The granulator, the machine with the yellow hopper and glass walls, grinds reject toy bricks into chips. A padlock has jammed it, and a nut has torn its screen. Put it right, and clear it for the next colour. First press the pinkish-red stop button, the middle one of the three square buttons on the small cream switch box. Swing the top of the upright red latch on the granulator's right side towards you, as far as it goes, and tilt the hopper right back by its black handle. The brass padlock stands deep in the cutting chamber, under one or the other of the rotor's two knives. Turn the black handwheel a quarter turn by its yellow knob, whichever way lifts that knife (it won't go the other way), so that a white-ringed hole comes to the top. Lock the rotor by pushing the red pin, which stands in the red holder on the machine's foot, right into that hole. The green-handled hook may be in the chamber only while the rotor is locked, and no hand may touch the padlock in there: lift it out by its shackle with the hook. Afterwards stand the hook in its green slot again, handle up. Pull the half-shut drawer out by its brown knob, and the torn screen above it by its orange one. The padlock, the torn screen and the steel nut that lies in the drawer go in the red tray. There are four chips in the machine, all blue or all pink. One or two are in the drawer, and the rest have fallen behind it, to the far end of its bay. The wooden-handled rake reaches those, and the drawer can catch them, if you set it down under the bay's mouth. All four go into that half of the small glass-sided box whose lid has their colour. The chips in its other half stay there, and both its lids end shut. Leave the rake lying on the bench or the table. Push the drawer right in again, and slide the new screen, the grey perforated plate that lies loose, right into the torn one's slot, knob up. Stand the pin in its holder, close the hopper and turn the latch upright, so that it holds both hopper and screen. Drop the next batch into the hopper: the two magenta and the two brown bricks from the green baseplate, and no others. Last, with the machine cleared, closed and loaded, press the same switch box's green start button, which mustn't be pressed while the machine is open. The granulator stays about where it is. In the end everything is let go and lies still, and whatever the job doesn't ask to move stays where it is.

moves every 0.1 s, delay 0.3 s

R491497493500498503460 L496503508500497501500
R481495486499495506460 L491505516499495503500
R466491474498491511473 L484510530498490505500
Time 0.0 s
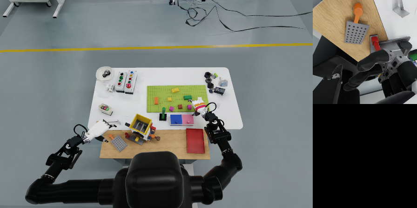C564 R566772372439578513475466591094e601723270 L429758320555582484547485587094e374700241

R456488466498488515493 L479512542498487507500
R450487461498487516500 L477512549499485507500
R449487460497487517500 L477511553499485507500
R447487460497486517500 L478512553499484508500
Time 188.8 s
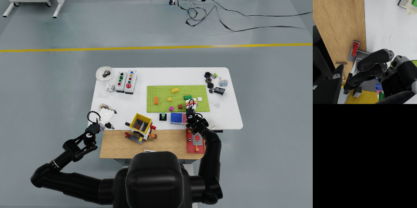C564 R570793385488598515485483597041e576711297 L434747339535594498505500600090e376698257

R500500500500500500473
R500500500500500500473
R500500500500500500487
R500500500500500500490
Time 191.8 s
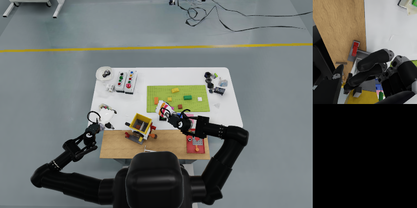C564 R512735349503599511407499538031e585666291 L434747339535594498505500600091e376698257

R453497469501479493490e470496510
R461504474501484494490
R475511483501490496490
R485514490500494498490
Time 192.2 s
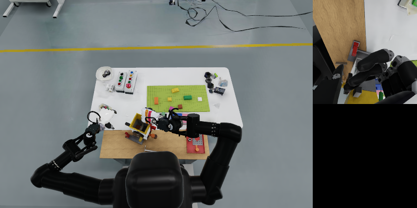C564 R492728336510598515400509503031e575660293 L434747339535594498505500600091e376698257

R494519496
R498521499
R500513500
R500505499
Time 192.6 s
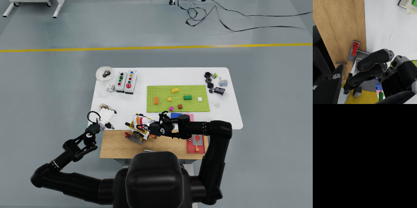C564 R483732330512598518402514490031e568661296 L434747339535594498505500600091e376698257

hold
hold
R499500499500500500520
R499500499500500500520
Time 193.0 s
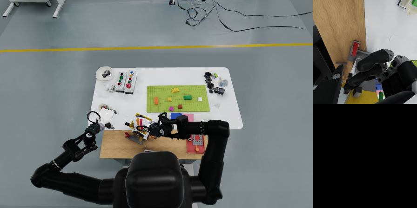C564 R483736330513598517402514490031e567663298 L434747339535594498505500600091e376698257

R500500500500500500512
R500500500500500500505
hold
hold
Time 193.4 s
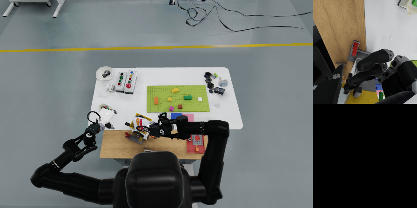C564 R483736330512598517402514489040e566663298 L434747339535594498505500600091e376698257

hold
R500490500
R500480500
R504478506501503502500
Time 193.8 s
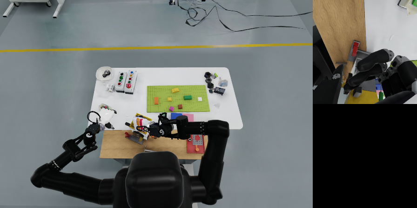C564 R483736330512598517402514489041e567663297 L434747339535594498505500600091e376698257

R508483510501506503500
R521494519500513505500
R531501527499519508500
R544515533498525510500
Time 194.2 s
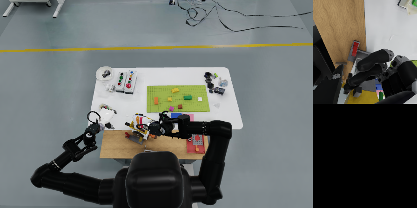C564 R484731330512598517401513492041e569661296 L434747339535594498505500600091e376698257

R548523536497527511500
R550532534496527511500
R548535534497526511500e524536500
R547540531496525509500e519537500
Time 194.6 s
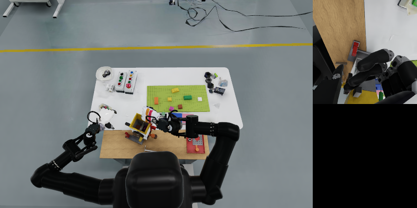C564 R496732342504599514402501520041e578666295 L434747339535594498505500600091e376698257

R545542531496524509500
R544544530497523508500
R544546529497523508500
R542546527496522507500
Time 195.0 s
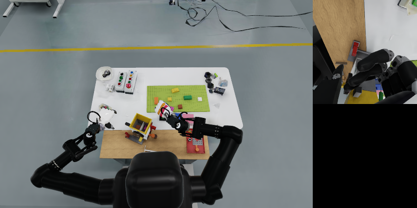C564 R515746355493599511416488554041e586679295 L434747339535594498505500600091e376698257

R542546528496522507500
R541544530497521507500e496537500
R542545530497521506500e492538500
R538540527497519505500
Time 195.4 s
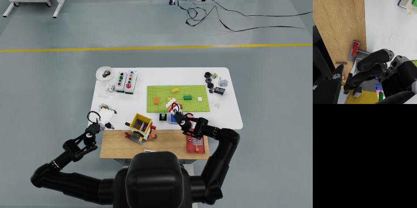C564 R532763367485598510439483578041e588691295 L434747339535594498505500600091e376698257

R533535524497517505500
R523523518498512503500
R516516513499509502500
R506507507499504501500
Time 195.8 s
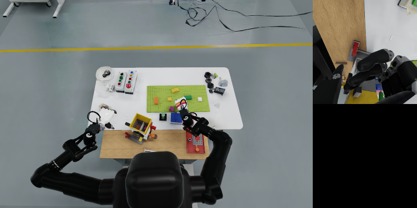C564 R548779379480597511465482592041e585704296 L434747339535594498505500600091e376698257

R502503502
hold
hold
hold
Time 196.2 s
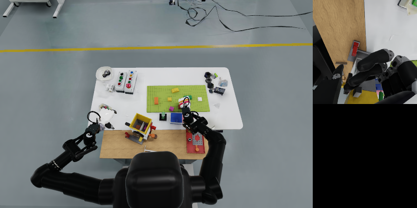C564 R553785383479597511475483595041e580709296 L434747339535594498505500600091e376698257

R496503504
R491508508
R492514506
R496518503
R500518500
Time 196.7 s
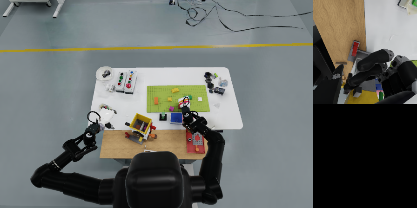C564 R552786385479597511475483595041e578710297 L434747339535594498505500600091e376698257

R500516499
R500509499
R500504499
hold
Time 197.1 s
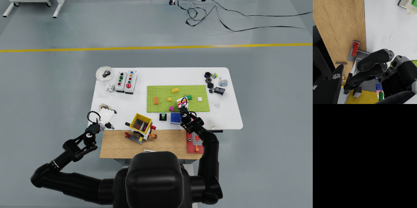C564 R551792386478597511475483595041e573714297 L434747339535594498505500600091e376698257

hold
R501501500501500500473
R501501500501500500473
R501501499500500500487
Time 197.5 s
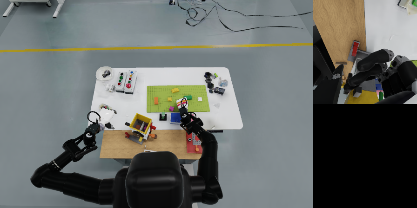C564 R551793386478597511475483595041e572715297 L434747339535594498505500600091e376698257

R501501499500500500490
R501501499500500500490
R500501499500500500490
R500500499
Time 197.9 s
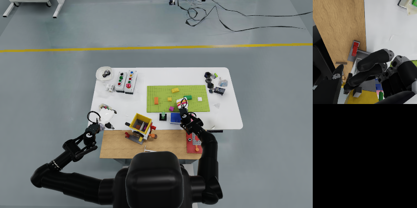C564 R551793386478597512475483595031e572715297 L434747339535594498505500600091e376698257

R500500499
R500500500
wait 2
R500489500
R500478500
R494470501501499501490
R488470500500498501490
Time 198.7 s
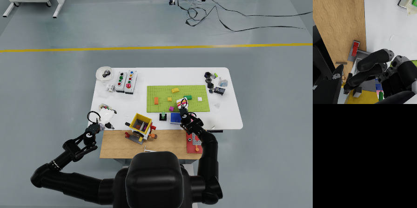C564 R551793385479597512475483595031e573714297 L434747339535594498505500600091e376698257

R472466494499495502490
R461460490500493503490
R453454485499491505490
R453451482498491505490
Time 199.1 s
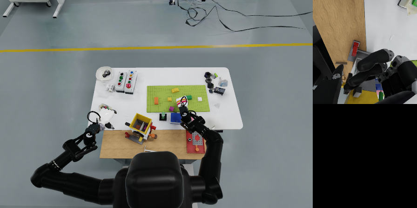C564 R546782383478597509472485595031e578707298 L434747339535594498505500600091e376698257

R454448480499491505490
R454447478499491506490
R456448475499490506490
R456449473500490506490e502483500
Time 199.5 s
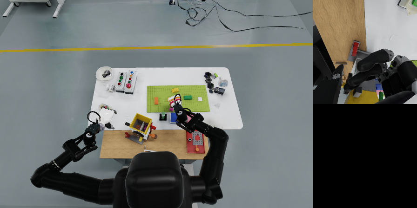C564 R527765375471596502462486591031e580698299 L434747339535594498505500600091e376698257

R457452470500489506490e500484500
R456454468499488507490
R456456466499488507490
R455459464499487508490
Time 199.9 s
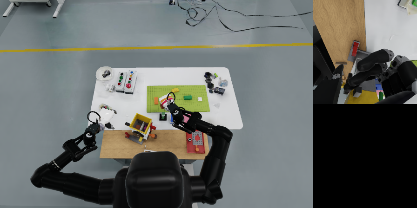C564 R510746363463593495450485586031e581690299 L434747339535594498505500600091e376698257

R453467459500485508490
R452473456500484509490
R456486458501484509490
R461496463501485508490e492498503
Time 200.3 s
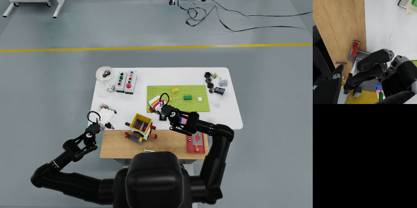C564 R495733350456589486439482577031e580686299 L434747339535594498505500600091e376698257

R474508473500490505490e494500502
R485513484501494503490
R493517493501497502490
R497521497
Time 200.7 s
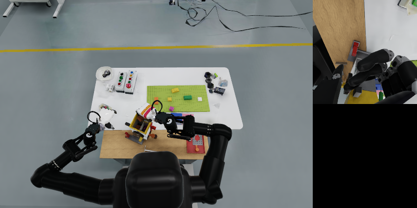C564 R479729335450584477427475564031e577686300 L434747339535594498505500600091e376698257

R499512499
R499504499
R499498500
R499498500
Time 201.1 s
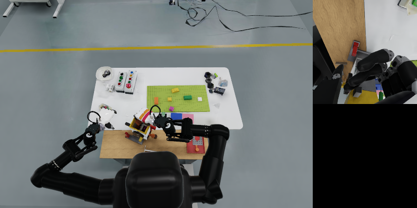C564 R476737332450583475425473560031e576689301 L434747339535594498505500600091e376698257

R499498500
R499498501
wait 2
R499499500500500500520
R500499500500500500520
R500499500500500500512
R500500500500500500505
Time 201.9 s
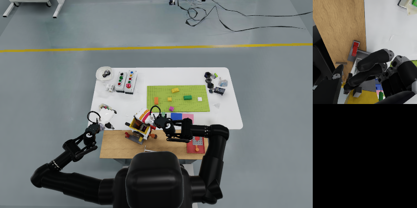C564 R476737332450583475425473560031e576689301 L434747339535594498505500600091e376698257

hold
hold
hold
R500490500
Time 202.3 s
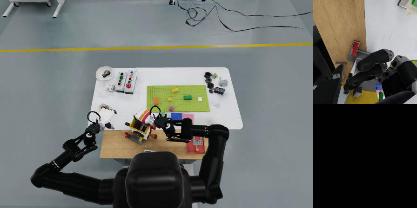C564 R476736332450583475425472560041e576689301 L434747339535594498505500600091e376698257

R500479500
R504478506502499498500
R507483509502498496500
R519494523503497491500
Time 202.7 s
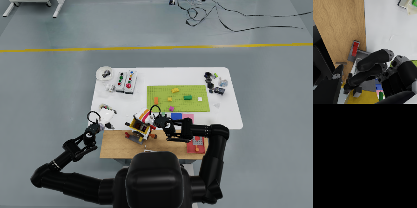C564 R476734332450583475425473561041e576688301 L434747339535594498505500600091e376698257

R528501535506494487500
R538515545508494484500
R541525547509494484500
R542535544509495485500
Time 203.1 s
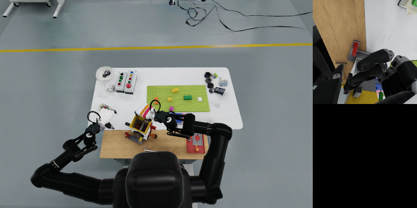C564 R482730340462589476418479554041e577682300 L434747339535594498505500600091e376698257

R540538541509496486500
R540544537508497487500
R539546536508497488500
R539548533508497489500
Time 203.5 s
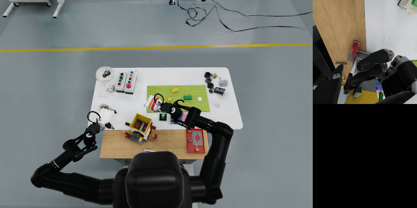C564 R499741358484598488411491544041e577682300 L434747339535594498505500600091e376698257

R539548532508498489500
R541550530507498489500
R541550529508498490500
R538545526507499491500
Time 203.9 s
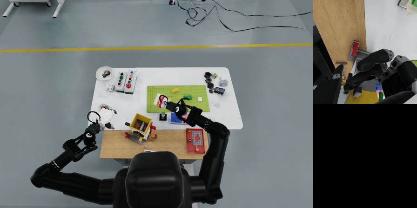C564 R515759373500600501408500540041e576688301 L434747339535594498505500600091e376698257

R534541522506500492500
R524530515505500495500
R517523509503500497500
R508512504
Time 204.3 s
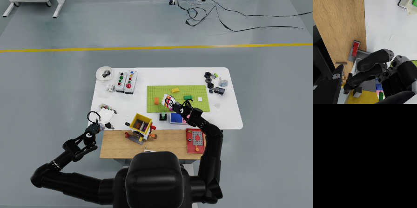C564 R529774384512599511408507538041e572697302 L434747339535594498505500600091e376698257

R503506500
R500502499
R500502499
R500502498
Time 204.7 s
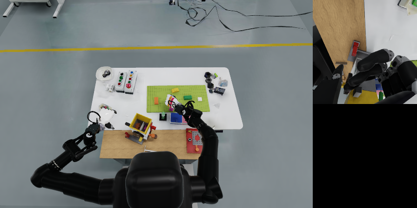C564 R535781388515598515408508539041e569703302 L434747339535594498505500600091e376698257

R500502498
R500502499
hold
hold
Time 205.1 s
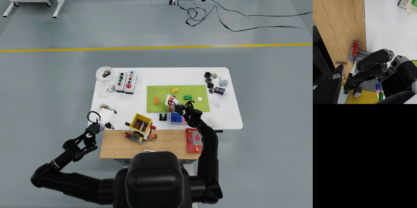C564 R534781387515598515408508539041e569703302 L434747339535594498505500600091e376698257

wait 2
R500506494
R500511488
R501517485
R501518487
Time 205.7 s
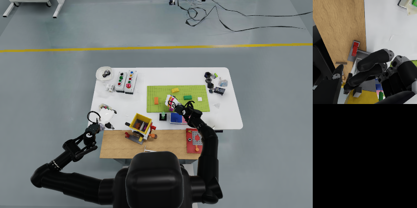C564 R534782387515598515408508539041e570704302 L434747339535594498505500600091e376698257

R501518492
R501517497
R500514500e489507501
R500512500e489505501
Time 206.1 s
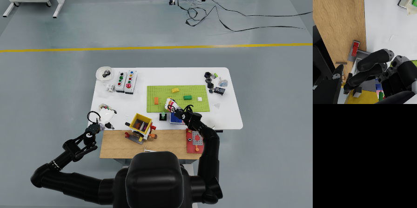C564 R534788382515598515408509538041e571706301 L434747339535594498505500600091e376698257

R500505501
hold
hold
hold
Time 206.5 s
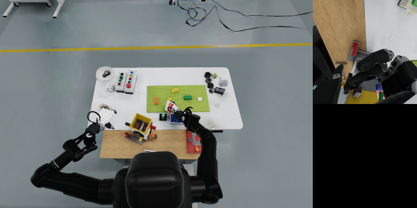C564 R534793382516598515408509538041e568709301 L434747339535594498505500600091e376698257

R500499501500500500473
R500499501500500500473
R500500500500500500487
R500500500500500500491
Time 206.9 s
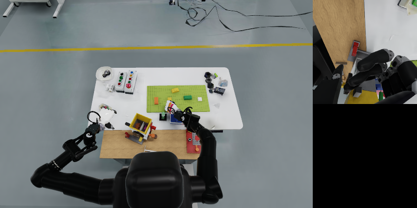C564 R534793382516598515408509538037e568709301 L434747339535594498505500600091e376698257

R500500500500500500491
R500500500500500500491
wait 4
R500488500 L496506505500497500500
R500477500 L491512511500494500500
R494459499499497500490 L483524520499490500500
R487449496498495501490 L478531527499487500500
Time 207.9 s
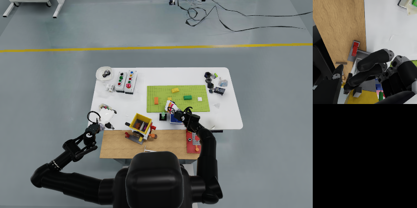C564 R534793382516598515408509538030e569707301 L434748339534594498504500600091e376699257

R478441492497492501490 L475537531499485499500
R474440487496490501490 L475539532500485499500
R469440483497490501490 L478536528500487499500
R469441480497490501490 L483531524499488499500
